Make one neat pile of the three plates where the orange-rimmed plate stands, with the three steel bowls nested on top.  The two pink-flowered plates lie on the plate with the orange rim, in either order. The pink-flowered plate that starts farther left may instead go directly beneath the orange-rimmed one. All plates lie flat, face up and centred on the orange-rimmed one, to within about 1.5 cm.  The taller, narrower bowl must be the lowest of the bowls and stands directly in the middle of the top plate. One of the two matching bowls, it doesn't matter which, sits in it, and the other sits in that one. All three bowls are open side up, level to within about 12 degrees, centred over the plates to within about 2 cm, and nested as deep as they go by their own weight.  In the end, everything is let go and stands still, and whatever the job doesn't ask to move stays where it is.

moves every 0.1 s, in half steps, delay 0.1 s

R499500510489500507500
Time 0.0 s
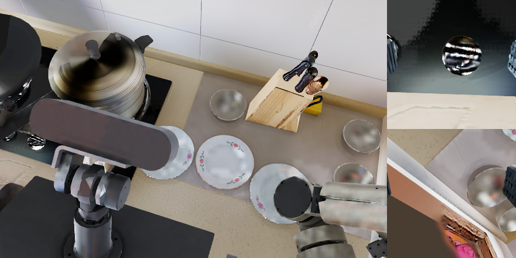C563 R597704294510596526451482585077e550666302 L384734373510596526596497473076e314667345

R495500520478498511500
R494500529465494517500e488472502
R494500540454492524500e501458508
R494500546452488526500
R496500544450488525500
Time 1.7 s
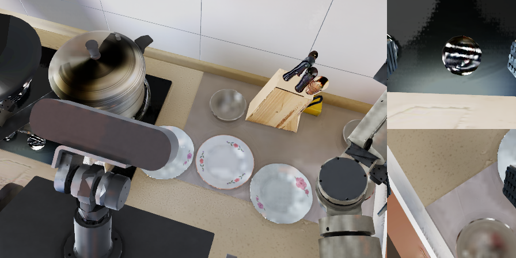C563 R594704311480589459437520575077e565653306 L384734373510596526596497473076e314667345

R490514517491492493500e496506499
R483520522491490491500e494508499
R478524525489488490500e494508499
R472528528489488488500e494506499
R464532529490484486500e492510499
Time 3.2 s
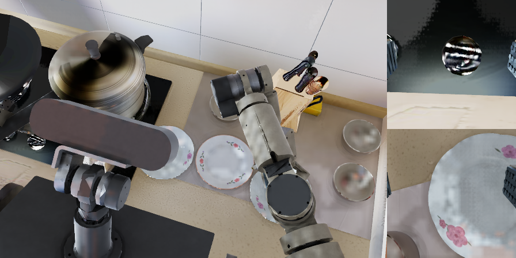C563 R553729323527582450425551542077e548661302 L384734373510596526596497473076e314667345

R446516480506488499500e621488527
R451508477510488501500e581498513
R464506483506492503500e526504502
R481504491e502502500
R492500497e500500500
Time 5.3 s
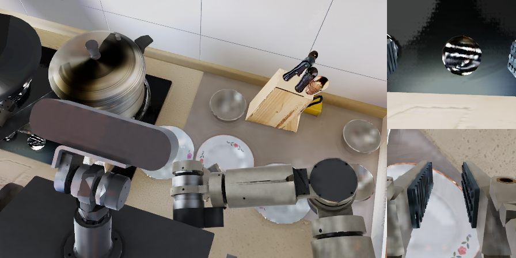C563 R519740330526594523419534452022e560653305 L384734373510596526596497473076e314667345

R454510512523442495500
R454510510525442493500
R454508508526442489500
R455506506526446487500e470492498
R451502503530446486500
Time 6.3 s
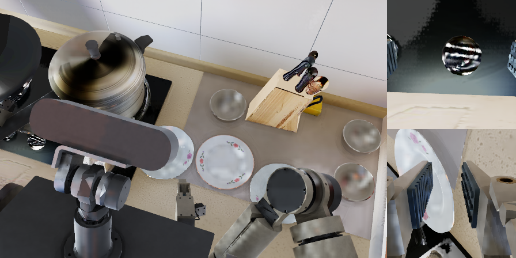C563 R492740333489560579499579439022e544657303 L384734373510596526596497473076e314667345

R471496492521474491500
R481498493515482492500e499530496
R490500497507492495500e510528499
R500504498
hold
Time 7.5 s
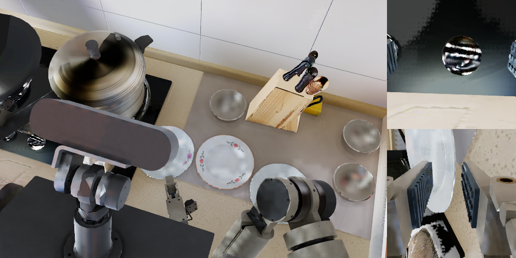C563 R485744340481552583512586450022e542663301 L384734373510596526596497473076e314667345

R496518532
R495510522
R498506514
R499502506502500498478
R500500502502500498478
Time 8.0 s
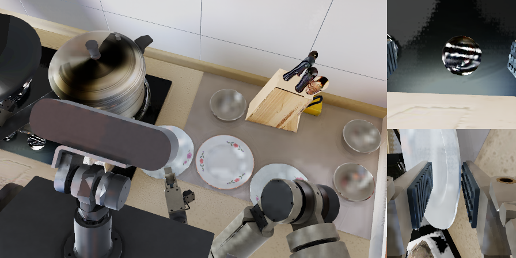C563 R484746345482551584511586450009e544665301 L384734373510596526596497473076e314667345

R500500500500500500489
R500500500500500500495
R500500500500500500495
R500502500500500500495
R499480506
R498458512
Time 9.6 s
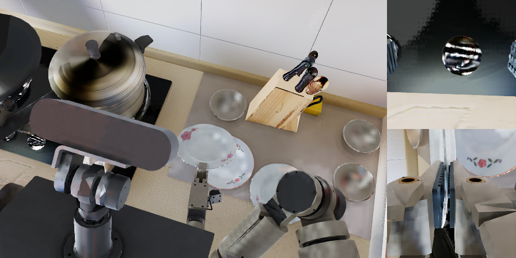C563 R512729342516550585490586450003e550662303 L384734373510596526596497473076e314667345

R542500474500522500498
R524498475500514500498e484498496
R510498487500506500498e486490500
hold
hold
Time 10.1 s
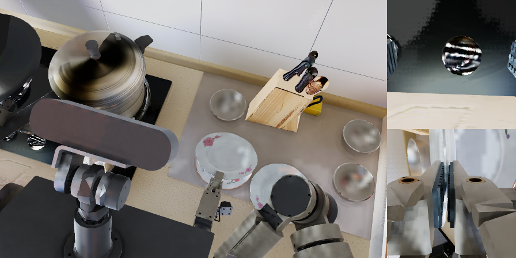C563 R519728337526551582485586452003e548665302 L384734373510596526596497473076e314667345

hold
R500510498
R501520496
R503524496
R503524496500502500498
R499530494479502505508e515480508
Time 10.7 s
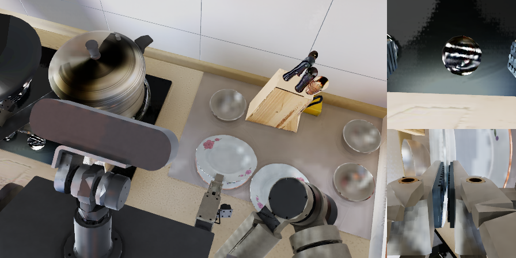C563 R519733336526550582485586452003e550665302 L384734373510596526596497473076e314667345

R497538492458500512500e550456519
R500532498458500514500
R502530500462502515500
R502524502468502512507
R501518504475500509500e531468506
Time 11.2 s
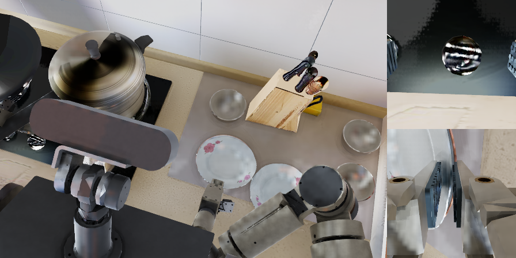C563 R519743335518580558476561424009e561659305 L384734373510596526596497473076e314667345

R501506506487500504514e511466506
R505494511500502500512
R499496496500500500508
R495500481
R496500487
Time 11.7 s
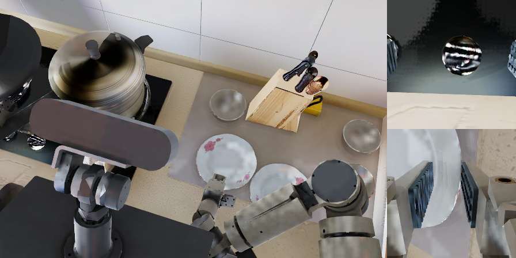C563 R519743334517583553475556421021e563655306 L384734373510596526596497473076e314667345

R499500496e492490501
Re494490501
hold
hold
hold
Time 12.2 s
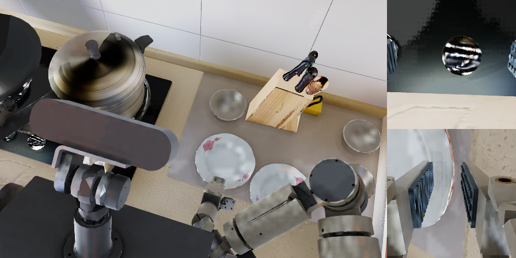C563 R518743333517583553475556421021e562654306 L384734373510596526596497473076e314667345

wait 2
R494490485
R490480470500502500500
R505488480498516502500
R519498493497528504500
R531502498497544504500
R540504502495556503500
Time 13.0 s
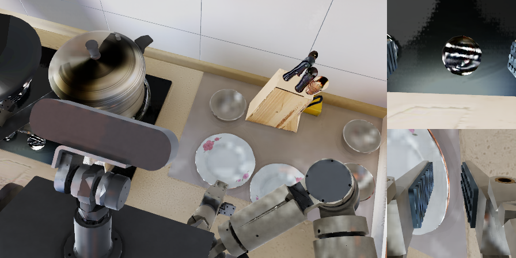C563 R522741329527584547457554428021e559654305 L384734373510596526596497473076e314667345

R539500497498560502500
R540496491500560498500e470490498
R536492489503558492500e460486496
R538488491506558489500
R528490488506550487500
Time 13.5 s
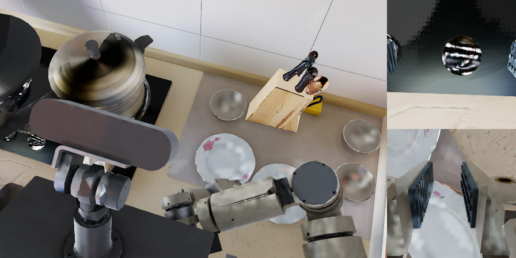C563 R534739327554581523426559467021e551655304 L384734373510596526596497473076e314667345

R520492489506542485500
R511494491506530489500
R505496495503518490500
R502498498503508494500e478494495
Re492490499
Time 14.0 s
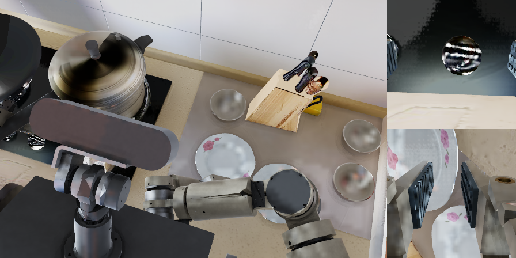C563 R536738325564575514426566484021e544657302 L384734373510596526596497473076e314667345

hold
hold
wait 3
R512518502
R524534503
R530538504
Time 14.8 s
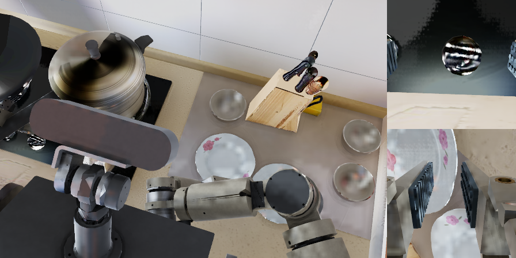C563 R539743326564575515426566484021e545657302 L384734373510596526596497473076e314667345

R532540504498502500500
R526526504
R518512502e508490503
R508504501500498500479e502484502
R504498503500500500479
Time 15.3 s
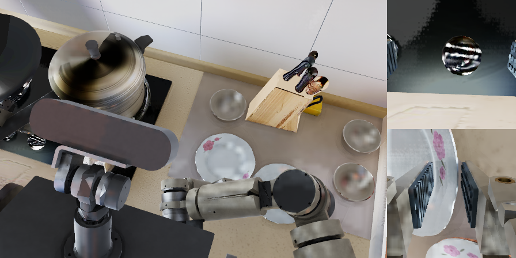C563 R544747327564575514426566484011e548659303 L384734373510596526596497473076e314667345

R502498502500500500489
R500500500500500500491
R500500500500500500491
R500500500500500500491
hold
R508478501
R516458504
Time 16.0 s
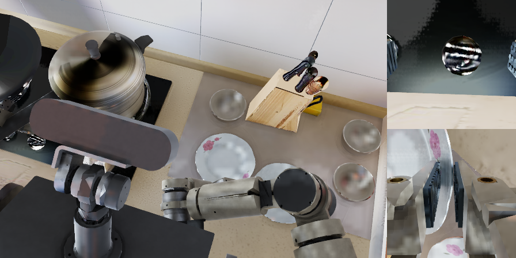C563 R545745327564575514426566484009e550656304 L384734373510596526596497473076e314667345

R523438507
R529426506500500500493
R531424508500500500494
R529422508
R519436511500494502500
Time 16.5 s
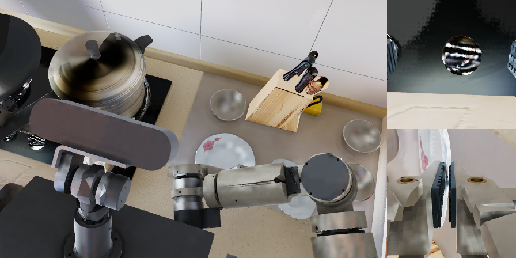C563 R552726328564575513426566484003e558646305 L384734373510596526596497473076e314667345

R508452513500488502500
R487474520499476504500e520492501
R468492528499464506498e514502500
R455500530499452504498
R449496535501444504498
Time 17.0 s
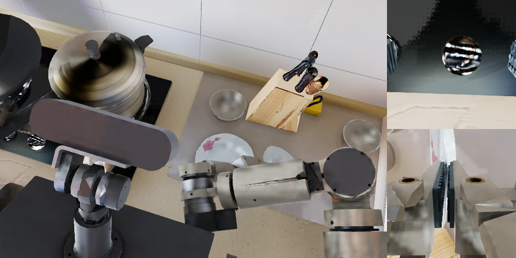C563 R547720335555578530432563463003e564640305 L384734373510596526596497473076e314667345

R447494533502442502498
R445492531502442500498
R440488522505442497498
R436484513507442495498
R439486506505450497498e506508501
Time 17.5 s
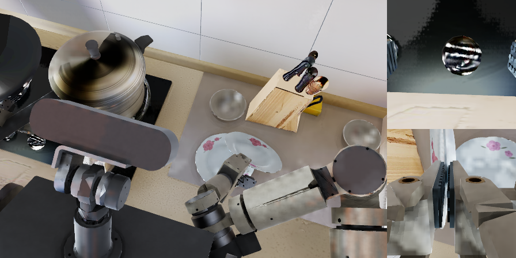C563 R530717342530576558462565434003e566638305 L384734373510596526596497473076e314667345

R445490500503460496498e506514503
R458496496501472496498
R472496496501480496498
R488498498502490498498
Re504510501
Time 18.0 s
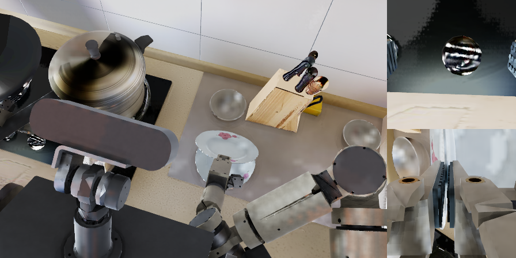C563 R521716342517574565481567428003e566638305 L384734373510596526596497473076e314667345

Re504510501
hold
hold
hold
R502510500
R504520501
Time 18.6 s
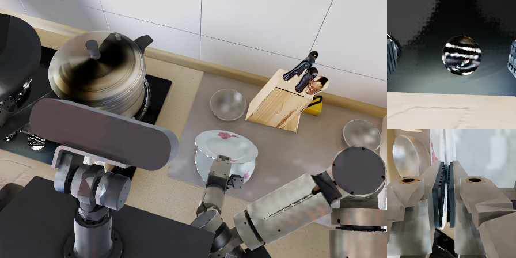C563 R521717342517574565481567428003e567641305 L384734373510596526596497473076e314667345

R504524499
R504524499498500502498e512532502
R502540484494498503509e512546502
R496556469490500503500
R496560471488500502500
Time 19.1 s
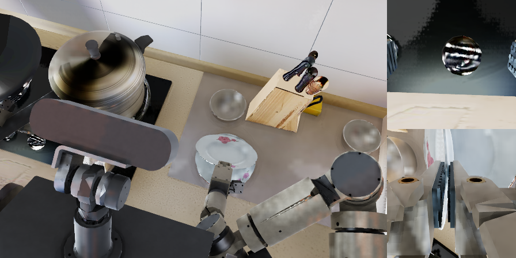C563 R521726338516577562481564425004e568648306 L384734373510596526596497473076e314667345

R497558479490500503500
R500554486492500501508
R499552490492500503500
R501542496492500503500
R500534498494500501500
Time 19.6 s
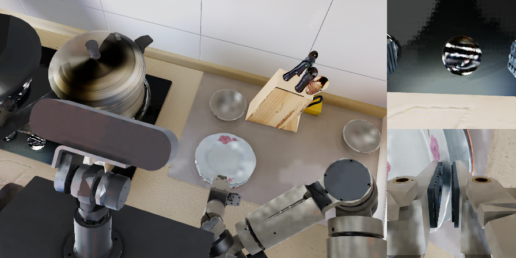C563 R520741335513583554479556420007e568654306 L384734373510596526596497473076e314667345

R502514502498502500514e492490501
R503500505500500500515e494478503
R501496496500500500511
R499500482
R496500487
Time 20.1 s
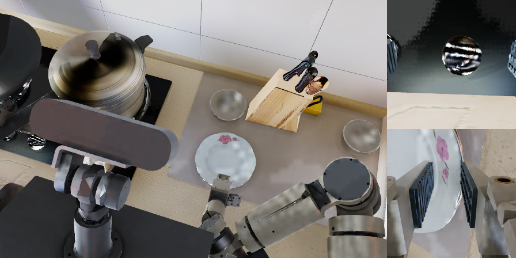C563 R521742333514583554479555419021e568653306 L384734373510596526596497473076e314667345

R499500496
hold
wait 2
R498490486
R496482471
R518484490498510500500
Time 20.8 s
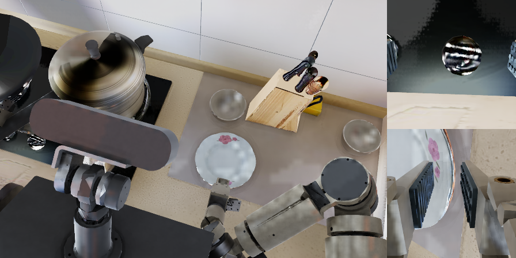C563 R520740330514583554479555419021e569653306 L384734373510596526596497473076e314667345

R543486512494520499500
R570488532492530501500
R590488547492538501500
R600488550494540501500
R600488548494540501500
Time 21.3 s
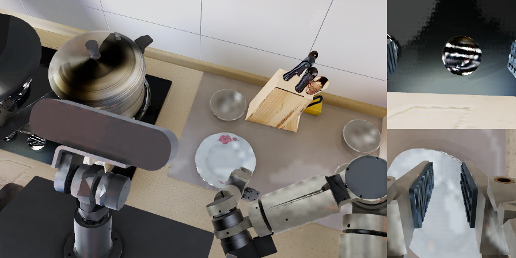C563 R540737339528587542455550426021e578649305 L384734373510596526596497473076e314667345

R602490549494540501500
R602490549496540501500
R603488547496540501500
R603488547498538502500
R603488545500538500500
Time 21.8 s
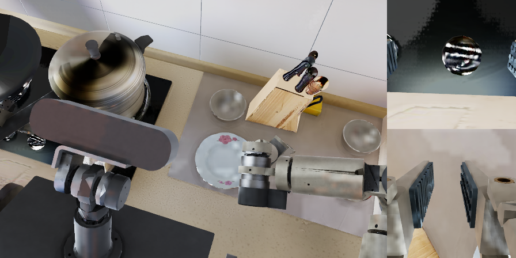C563 R568734352539589525430546445021e589647302 L384734373510596526596497473076e314667345

R603488541500538500500
R604488539500536500500
R606488539502534500500
R593490531504530503500
R579492525504526503500
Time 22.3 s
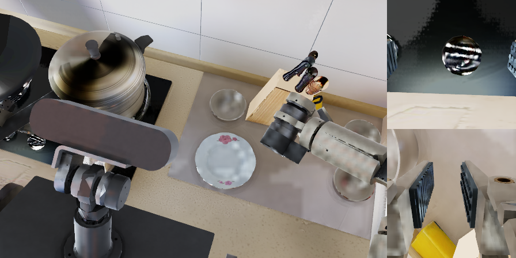C563 R595731362544589512416546472021e593646301 L384734373510596526596497473076e314667345

R556494518504518501500
R535496509502510500500
R518498504
R504500501
hold
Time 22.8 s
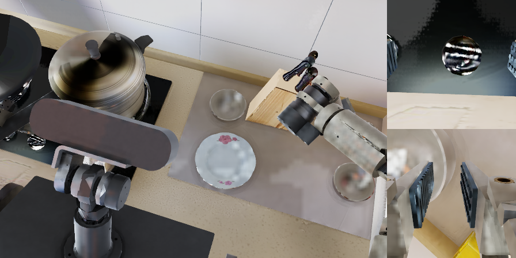C563 R604730365545589510413546481021e593648301 L384734373510596526596497473076e314667345

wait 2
R510514503503500492500
R519528507504500482500
R520534505502500484500
R518532504501500490500
R516526504
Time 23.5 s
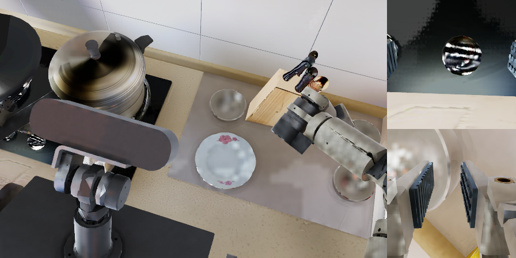C563 R608736366554583512419555482021e592652301 L384734373510596526596497473076e314667345

R514520502
R508510501500500500479
R502502500500500500479
R500500500500500500489e498486502
Re498486502
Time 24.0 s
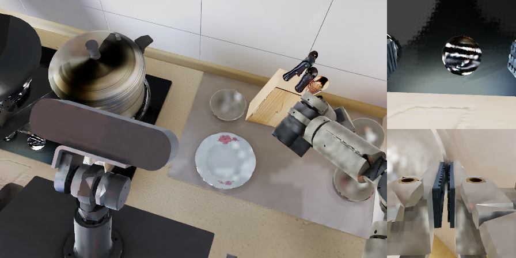C563 R610739366554583512418555482003e591654301 L384734373510596526596497473076e314667345

hold
hold
hold
hold
hold
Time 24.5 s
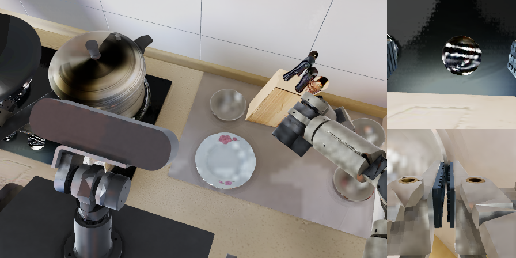C563 R610739367554583512419555482003e591652302 L384734373510596526596497473076e314667345

hold
hold
hold
R498480500
R496458497
R467466487498494502498
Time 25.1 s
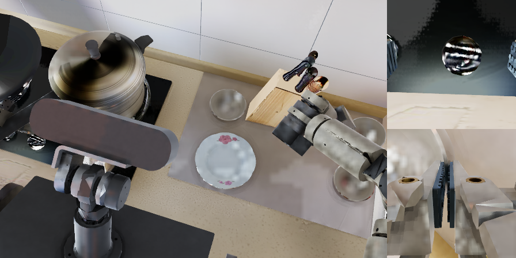C563 R610734366554583512419555482003e591650302 L384734373510596526596497473076e314667345

R441480476495488505498
R416490468492484511498
R398496464490480513498
R392494465490478513498
R389492468492478513498
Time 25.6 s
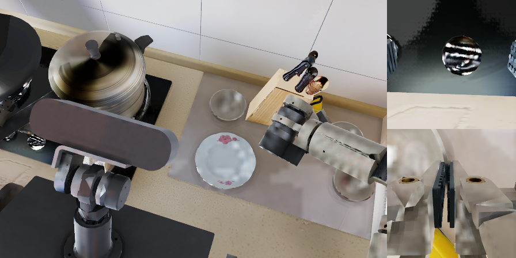C563 R583731356543589513418544463003e590644302 L384734373510596526596497473076e314667345

R388490474494478513498
R390488479494476511498
R390486481495476509498
R389486483497476510498
R387488482497474510498
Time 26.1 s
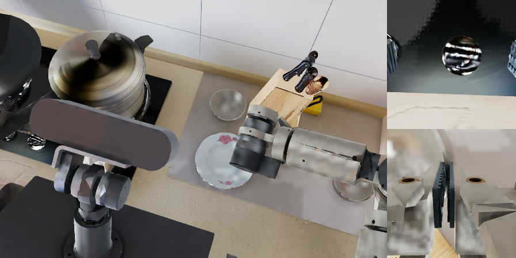C563 R556728351531594517424535446003e582641304 L384734373510596526596497473076e314667345

R388488480497474508498
R388490480499474508498
R387492482499474508498
R402496482497478506498
R415502484497480506498
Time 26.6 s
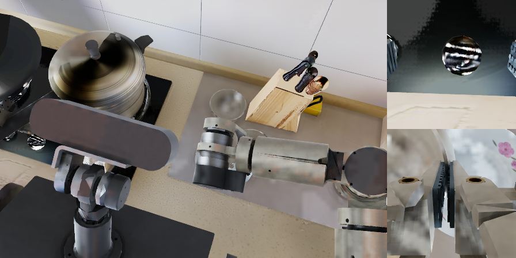C563 R526726346520596520436529428003e569640305 L384734373510596526596497473076e314667345

R439504489499486504498
R459502492499492504498
R480500495
R496500499
hold
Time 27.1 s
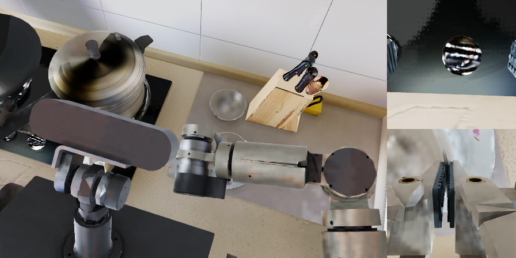C563 R517727345516596521441526424003e562641305 L384734373510596526596497473076e314667345

hold
R500516500505498495498
R500532502509498491498
R500534502507500493498
R500530500505500495498
R500522500
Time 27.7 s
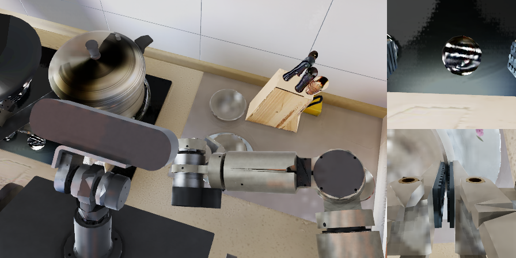C563 R517733345521594527443534425003e559643305 L384734373510596526596497473076e314667345

R500516500
R500508500500500500518
R500502500500500500518
R500502500500500500514
Re500510500
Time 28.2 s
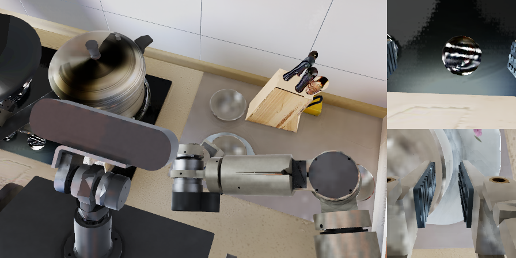C563 R517735345521594527443534425019e559644305 L384734373510596526596497473076e314667345

hold
hold
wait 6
R495480495
R491460489
R493462505502498498505
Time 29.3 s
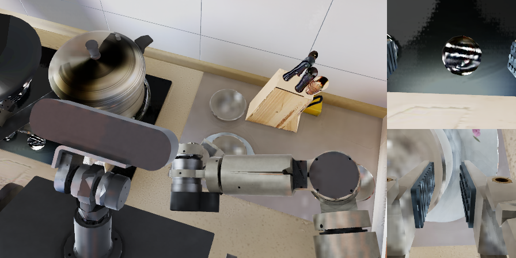C563 R516731344521594527443534425019e558644305 L384734373510596526596497473076e314667345

R497470524504496499505
R504480557506494497500
R508486586511490495500
R512494601513488494500
R516500605513488494500
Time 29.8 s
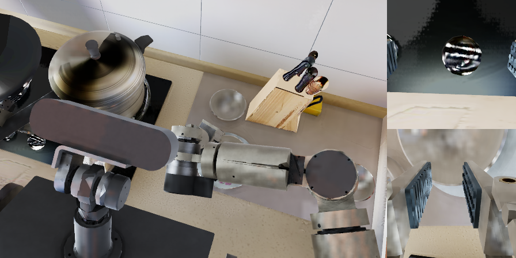C563 R517726362522591536451542424024e555643305 L384734373510596526596497473076e314667345

R516514589511490493500
R516524573509490493500
R511524550505492495500
R508520531503496494500e480528495
R502510514
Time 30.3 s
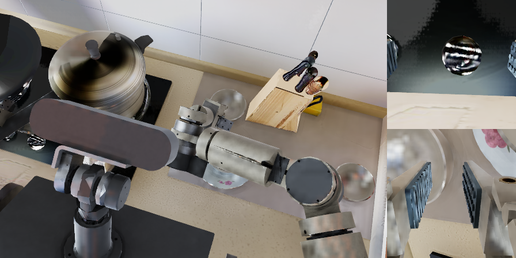C563 R520731380524586544460550423024e550649304 L384734373510596526596497473076e314667345

hold
hold
hold
R503516508
R503530519500500502500
R503534519
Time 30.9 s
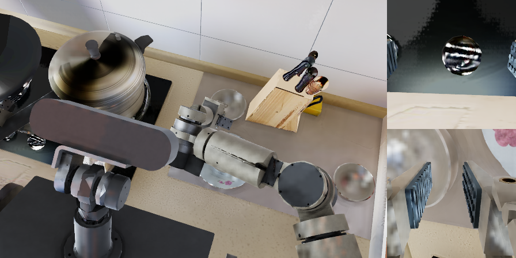C563 R521735383523587544460550423024e547654303 L384734373510596526596497473076e314667345

R506534517
R506528513
R505522509
R503512505500500500476
R500502502500500500476e492488499
